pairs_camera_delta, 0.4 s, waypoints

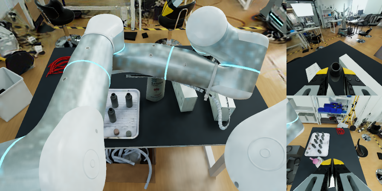R 82 -320 718, -58 52 63, -3 -78 63, 0. L 269 -164 830, 34 -6 94, 84 46 -27, 33. Camera 757, 1 -63 -78

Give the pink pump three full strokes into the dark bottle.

R: position x=-1 y=+0 z=+0 rotation rx=+0.0 ry=-0.1 rz=-0.1 | L: position x=+99 y=-16 z=+62 rotation rx=-4.0 ry=+0.1 rz=-4.5 grip=-19
